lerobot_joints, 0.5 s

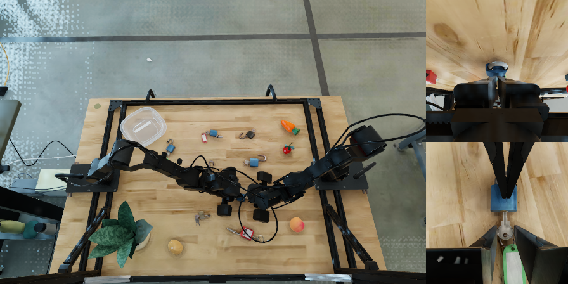R joints 24 96 37 -5 16 30, -90 -142 12, 8 50 -86, 99 -17 0, 19. L joints -2 128 73 16 0 0, -82 -93 25, -12 -77 -63, 99 -15 1, 0. Camera -312 10 1037, 42 0 -91, -1 -100 -1
{"right_j1.pos": 24.4, "right_j2.pos": 95.5, "right_j3.pos": 36.6, "right_j4.pos": -4.8, "right_j5.pos": 15.9, "right_j6.pos": 30.4, "right_grip.pos": 24, "left_j1.pos": -1.8, "left_j2.pos": 128.0, "left_j3.pos": 72.8, "left_j4.pos": 16.1, "left_j5.pos": 0.3, "left_j6.pos": 0.3, "left_grip.pos": 0}

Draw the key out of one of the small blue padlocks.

{"right_j1.pos": 25.7, "right_j2.pos": 94.1, "right_j3.pos": 34.9, "right_j4.pos": -4.9, "right_j5.pos": 16.6, "right_j6.pos": 31.6, "right_grip.pos": 6, "left_j1.pos": -1.8, "left_j2.pos": 128.0, "left_j3.pos": 72.8, "left_j4.pos": 16.1, "left_j5.pos": 0.3, "left_j6.pos": 0.3, "left_grip.pos": 0}
